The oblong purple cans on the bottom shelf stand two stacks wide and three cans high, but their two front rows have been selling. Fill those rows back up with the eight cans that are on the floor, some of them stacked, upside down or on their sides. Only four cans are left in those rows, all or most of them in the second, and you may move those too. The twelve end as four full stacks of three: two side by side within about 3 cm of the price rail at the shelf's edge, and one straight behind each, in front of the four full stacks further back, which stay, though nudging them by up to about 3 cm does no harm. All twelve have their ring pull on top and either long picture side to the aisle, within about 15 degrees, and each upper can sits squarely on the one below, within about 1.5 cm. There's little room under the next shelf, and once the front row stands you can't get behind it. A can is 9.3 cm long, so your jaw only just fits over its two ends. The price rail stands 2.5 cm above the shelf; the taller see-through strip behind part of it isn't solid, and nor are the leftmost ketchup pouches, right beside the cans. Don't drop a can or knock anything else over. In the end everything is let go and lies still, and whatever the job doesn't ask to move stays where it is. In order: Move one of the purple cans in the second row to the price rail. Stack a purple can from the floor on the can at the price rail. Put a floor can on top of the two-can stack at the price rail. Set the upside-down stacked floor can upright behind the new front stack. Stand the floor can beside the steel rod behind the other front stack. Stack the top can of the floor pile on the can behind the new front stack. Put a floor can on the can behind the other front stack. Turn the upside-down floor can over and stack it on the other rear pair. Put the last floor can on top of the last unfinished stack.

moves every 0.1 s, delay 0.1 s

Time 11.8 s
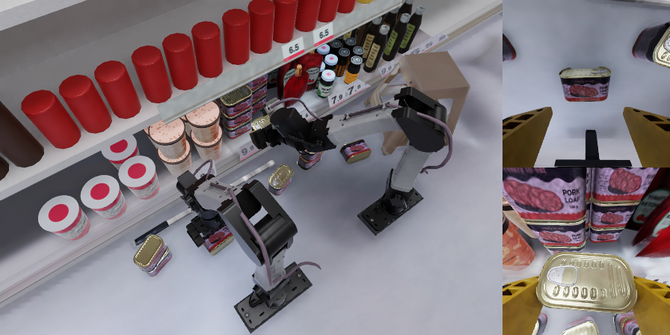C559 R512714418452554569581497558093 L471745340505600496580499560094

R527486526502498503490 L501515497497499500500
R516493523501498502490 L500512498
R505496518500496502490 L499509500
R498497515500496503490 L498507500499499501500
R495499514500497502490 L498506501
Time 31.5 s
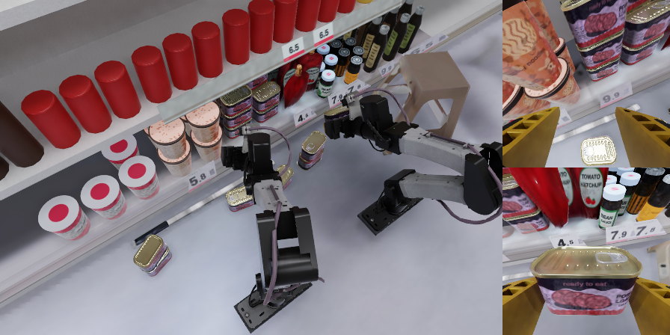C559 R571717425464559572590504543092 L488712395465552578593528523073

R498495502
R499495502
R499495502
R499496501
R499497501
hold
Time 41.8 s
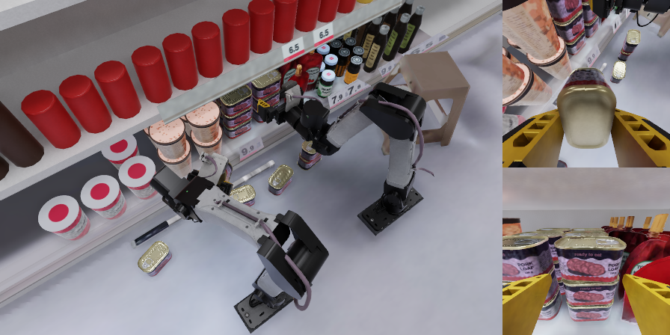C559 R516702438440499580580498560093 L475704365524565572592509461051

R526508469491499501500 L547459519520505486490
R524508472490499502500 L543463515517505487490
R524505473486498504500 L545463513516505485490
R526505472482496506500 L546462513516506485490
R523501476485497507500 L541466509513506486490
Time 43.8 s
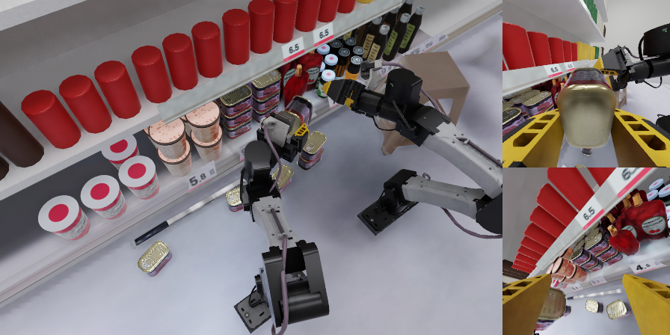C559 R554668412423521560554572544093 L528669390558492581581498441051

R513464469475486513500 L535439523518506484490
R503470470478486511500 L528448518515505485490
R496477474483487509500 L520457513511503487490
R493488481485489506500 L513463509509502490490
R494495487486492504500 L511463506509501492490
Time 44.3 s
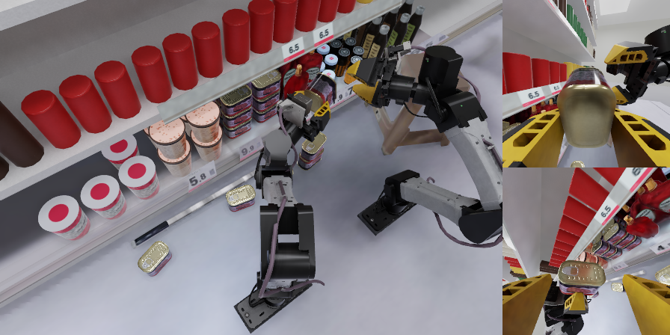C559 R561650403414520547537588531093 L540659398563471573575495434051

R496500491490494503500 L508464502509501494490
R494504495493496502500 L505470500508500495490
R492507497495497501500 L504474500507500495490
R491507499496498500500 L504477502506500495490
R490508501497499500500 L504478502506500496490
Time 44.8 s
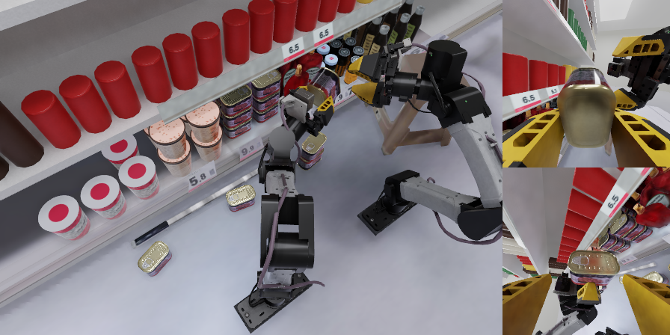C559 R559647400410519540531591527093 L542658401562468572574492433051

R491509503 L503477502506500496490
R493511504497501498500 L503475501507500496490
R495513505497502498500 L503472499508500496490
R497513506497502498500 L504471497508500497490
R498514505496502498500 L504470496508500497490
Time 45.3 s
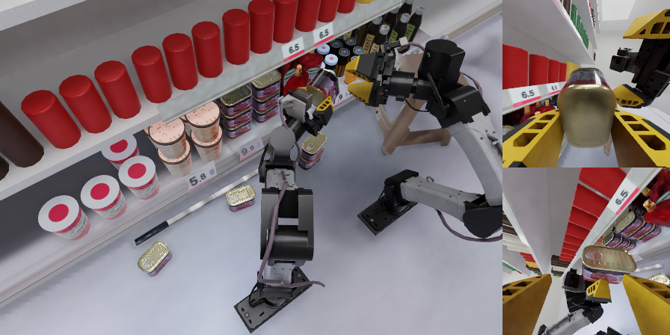C559 R557645399409517539529591529093 L543660403561469572573489433051

R498515504496501497500 L504470496508500498490
R498515504496501497500 L503470496508500498490
R498515504496501498500 L503470496509500498490
R498514503496501498500 L502475496507500498490
R499509502 L501483496504499498490
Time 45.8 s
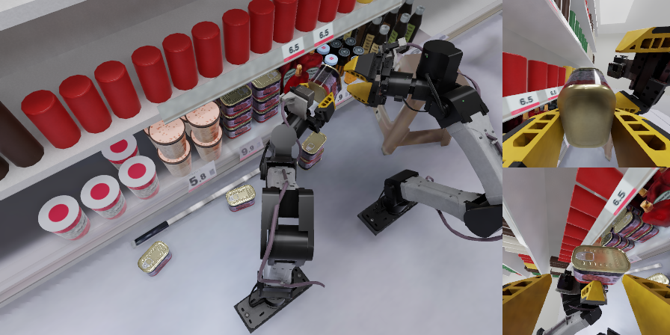C559 R556647400410518540531591527093 L543656403561465571573491432051

R500503500 L500490496
L500492496
L499493496
L500495497
L500498498
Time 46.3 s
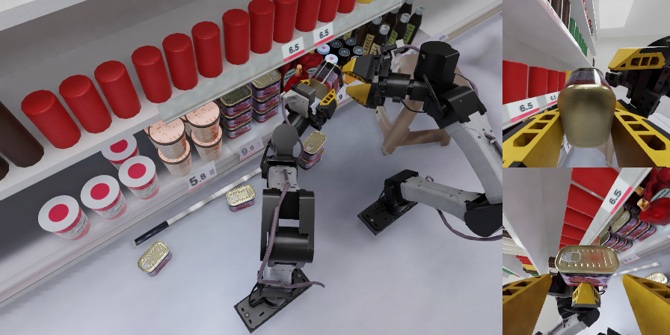C559 R556648400410520540531591526093 L543653402560462571574492433051

hold
hold
hold
R496491500502499501500
R492482501504499502500
R489483503504499502500
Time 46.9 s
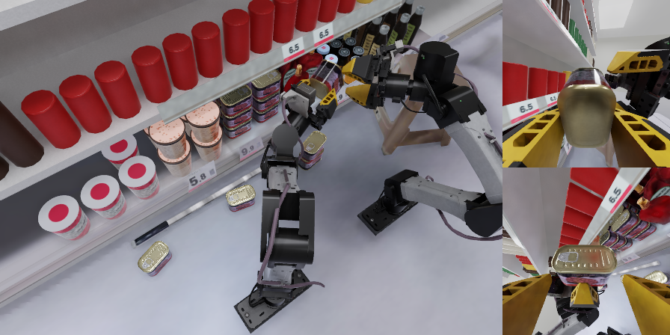C559 R556649400410520539532592525093 L543653402560462570574492433051

R489482505505501502500
R490490505503501501500
R492495505502502501500
R494498506
R495500506501502500500
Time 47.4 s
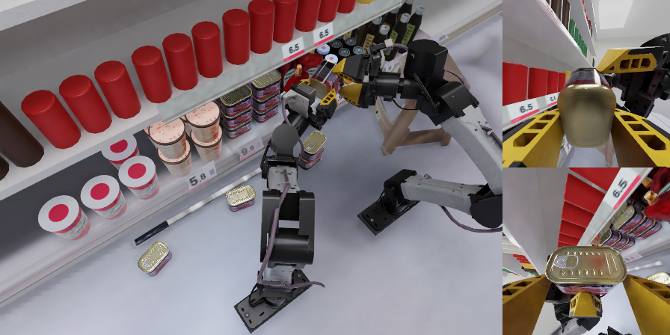C559 R551649401410521537532591526093 L543653402560462571574492433051

R494503505
R493501505
R492501505
R492501505
R492501505
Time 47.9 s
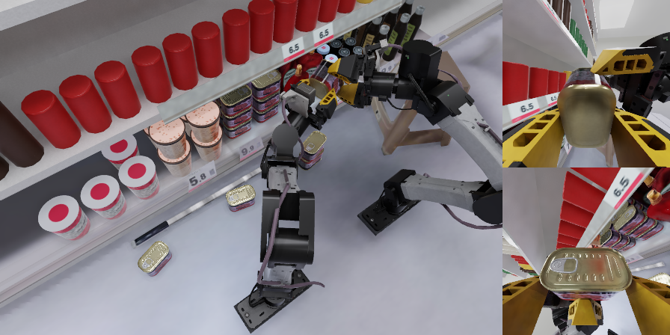C559 R548650402410522537533591525093 L543653402560462571574492433051

R495500504
R497499504
R498499503
R498499503
R498499503501501501476
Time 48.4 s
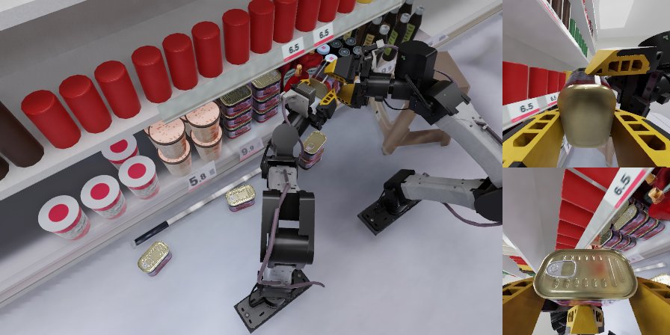C559 R547651402410522538533591525093 L543653402560462571574492433051

R498499503501501501476
R499499503501500501477
R499499503501501501477
R499499502501501500477
R499499502
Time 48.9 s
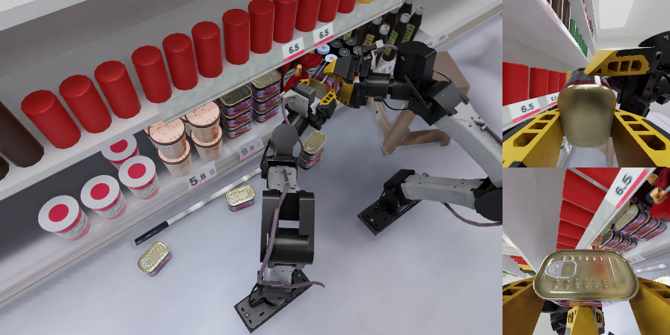C559 R546651402410521538532591526092 L543653402560462571574492433051

R500499502
R500499502
R500499502
R500499502
R500499502
R500499502
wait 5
R501496500501500501490 L501506501499501500514
R502493499 L501510502498501500513
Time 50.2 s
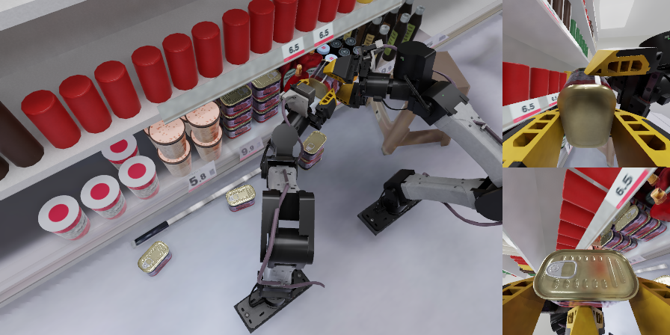C559 R546651402410521538532591526092 L543653402559462571574492434052

R504488500502501502490 L498516503496500501519
R507481498503501503490 L494524505494499502509
R510476498504500504490 L488530499493498502505
R512472500505500504490 L483534493493498503500
R513481505506500503490 L477536484492497503500
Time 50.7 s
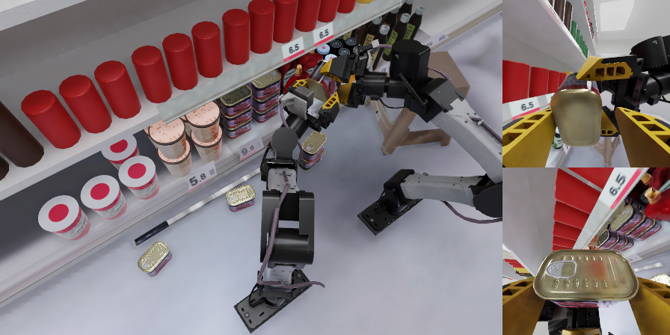C559 R546653405411525539535591522092 L542654401559461571574489433072

R511494506506499500490 L472535478493497503500
R506498498505496500490 L476527486494496502500
R500501492507494500490 L473532491490493502500
R496504489509492499490 L470538491487491502500
R495508490510492498490 L463543488486488502500
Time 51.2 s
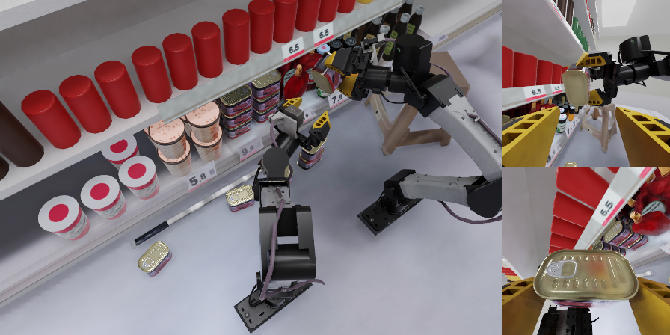C559 R549654412415526546540589524092 L535661391558466574575488435072

R497504489508493499490 L471535494489490502500
R498504488509494499490 L471536493489490502521
R498506489510495499490 L467539491488488503521
R499508490511496498490 L462543486487487503510
R500503488509496499490 L471534491490490503500
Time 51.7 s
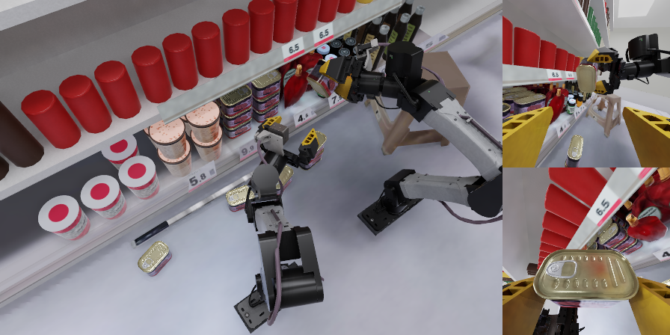C559 R548660413416527547545584531092 L525671385550475583582481445092

R500502489510496499490 L472534490490490503500
R499503490510496498490 L469539488488489503500
R498508491511496497490 L464543483487487503500
R499504490509496498490 L473534489490490503500
R498506491508496498490 L473534488491491503500
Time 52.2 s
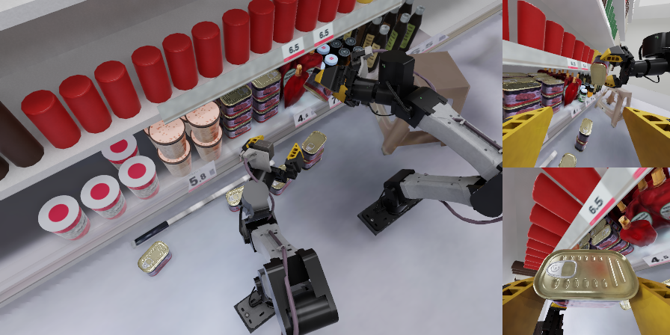C559 R547667414419529550551578537092 L515679378539484591587476458092

R496508493508496497490 L469538485489490503500
R495514495509496496490 L465545481487488502500
R496509494507496497490 L476534486490492503500
R496510494507496497490 L476534486490492503500
R495509494508496497490 L472537483489491502500
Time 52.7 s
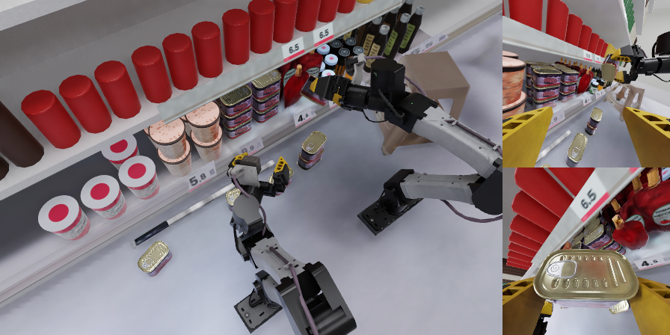C559 R546673416422531554557570542092 L505687372529492595592474470092

R495513494508496496490 L467542479488489501500
R495516494508497495490 L468542477488489501500
R494515495509497495490 L470542475488490501500
R494513496509497495490 L472540475488490502500
R495513496509498495490 L473540475488491502500
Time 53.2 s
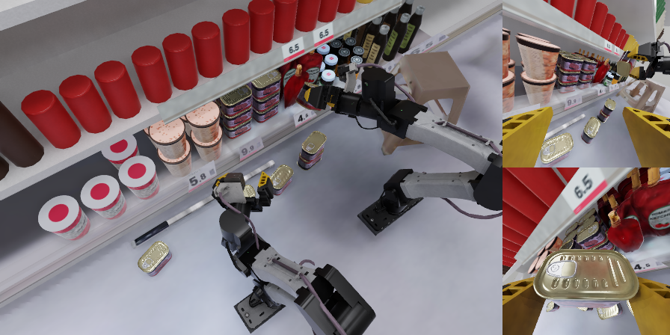C559 R544681417425533557563561548092 L492698363514504599595471488092

R495514496509498495490 L473540475489491502500
R494514496509498494490 L473541474489491501500
R494514496509498494490 L471537474490491502500
R494514496509498494490 L469532474490491504500
R495513496508498494490 L470526476491492506500
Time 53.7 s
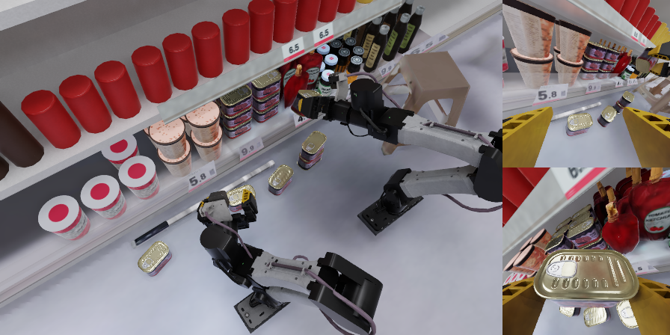C559 R541689418429535562570550552092 L480709354498516599595470507092

R494513497508498494490 L469522477492493508500
R493512497508498495490 L468522476492493508500
R493512496508498495490 L470526475491492507500
R493513496508498494490 L471527474491492506500
R493512496508498494490 L471528473490491506500
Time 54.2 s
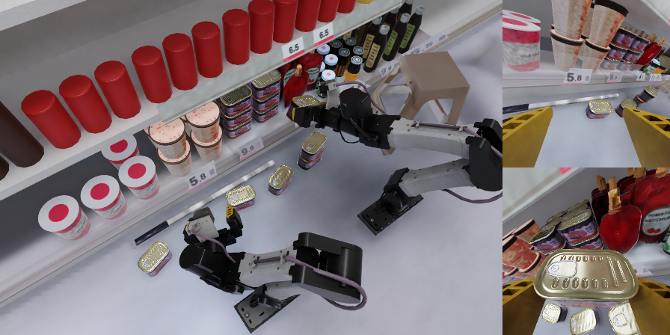C559 R539697420434536566575537555092 L468720344485527595593472523092

R493512497507498494490 L470529472490491505500
R493512497507498494490 L470531471489490505500
R492511497507498494490 L469533470488489504500
R492511497508498494490 L469533470488489504500
R492511497508499494490 L469534469487489503500
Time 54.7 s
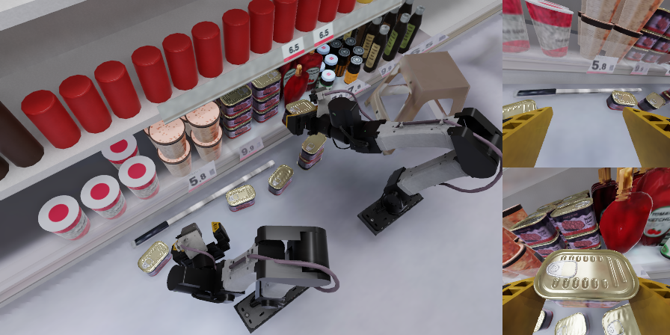C559 R535704421439537570579524557092 L457729335472536589590479537092

R492511498507499493490 L470535468487488501500
R492512498507499493490 L471537468487488500500
R489505501508499495490 L472538467488487499500
R486499502508499496490 L474540467488487498500
R485496504508499496490 L475541467488487497500
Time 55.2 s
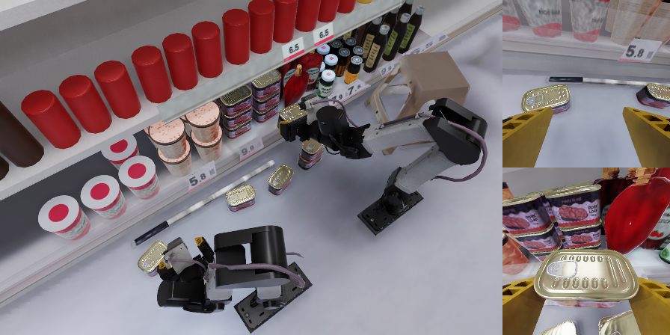C559 R532711422444537574582510557092 L445740325457545579584488553093

R486488503507498499490 L485532475490491497500
R487487505506498500490 L486532481491492497500
R488488505505498501490 L485531487491493497500
R488492505504497501490 L486535489491492495500
R489492503504497501490 L490531490493493494500
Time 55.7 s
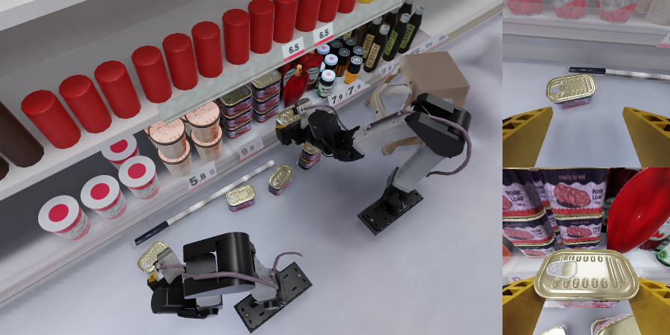C559 R530717424449538577583499556092 L436748319448551569578497562093

R489488503503497503490 L493523493495495494500
R490485503502497504490 L493516495496496496500
R490483503502497505490 L493512498497497498500
R490482503502497505490 L495513498498498497500
R490483503502497505490 L497514497498498496500
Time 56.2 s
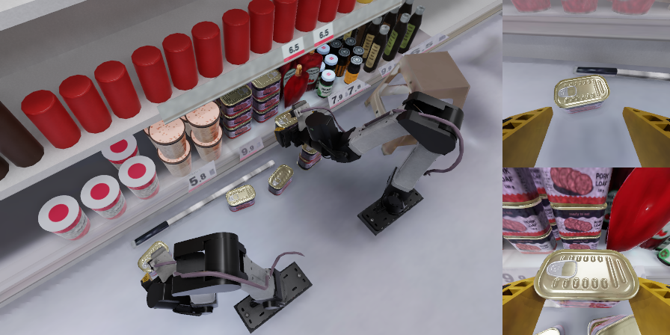C559 R530720424451540577583495556092 L430750319444552564576501565093

R490483503502497505490 L497513497498498496500
R490484503501497506490 L496513497498498497500
R490482503501497506490 L497514497498498497500
R490481503502497506490 L500515495498498495500
R490480502502497507490 L503516495498498494500
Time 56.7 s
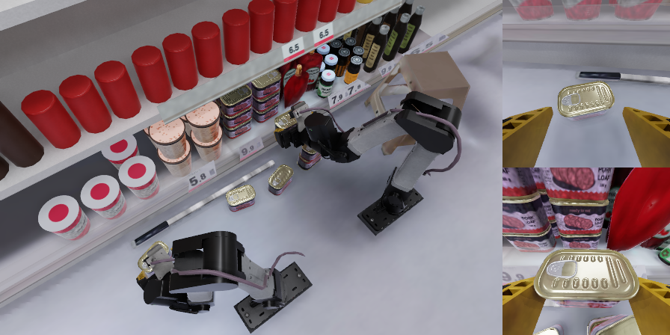C559 R530721424451541577583494556092 L427749320442551564576503565093

R490481502501497506490 L504516494498499494500
R491482502501497506490 L504516494498499495500
R491482502501497506490 L504516494498499495500
R492484501501497506490 L504516494498499495500
R494488499501497505490 L503513495498499496500
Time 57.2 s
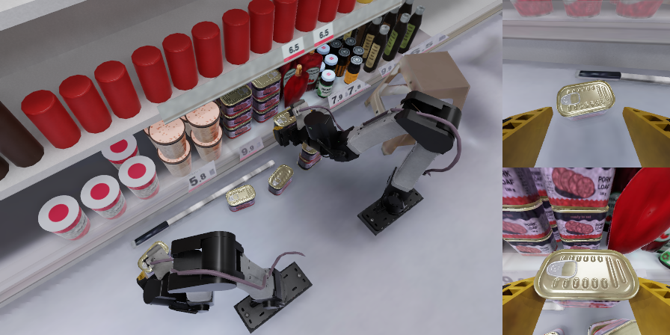C559 R529719425450539577583495556092 L428750320443552564576502566093

R495489499501497504490 L502508496
R497490499501498503490 L500504497
R498492500 L500503497
R499495500 L500502498
L500501498
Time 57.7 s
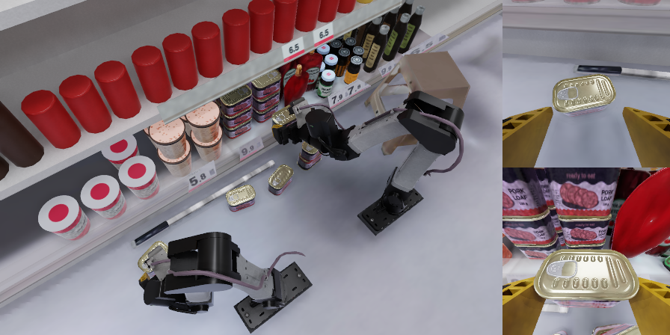C559 R527717425446537576581498558092 L428753320445554563576501565093

hold
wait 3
R496501506 L499503502501495500500
R491502511500499500490 L498506503500490500500
R486504517499497499490 L500511504501485497500
R483512518498496497490 L506516506502483493500
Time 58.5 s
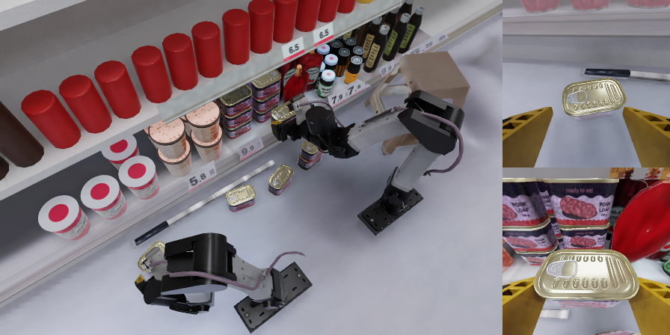C559 R526713428446534577581499558092 L425752319438551559572506569093

R484519515497496495490 L502515505502486493500
R486522511497496495490 L496512504502490495500
R488522509497497496490 L494510504502493497500
R490522509497498496490 L491508506501496499500
R496532504496499495490 L490506508501497499500
